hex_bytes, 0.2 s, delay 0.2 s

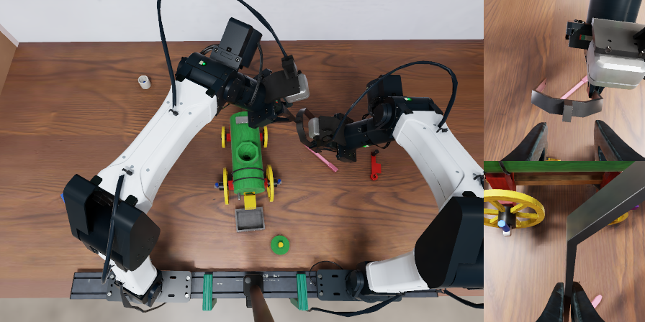R 176 641 267, -66 75 9, 4 -8 100, 3. L 96 529 301, 76 64 5, 6 0 -100, 31. Camera 794, 0 94 34, 100 0 0

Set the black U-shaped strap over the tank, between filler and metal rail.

800800800800800800FFF7C87F186C7F47F386BAE0
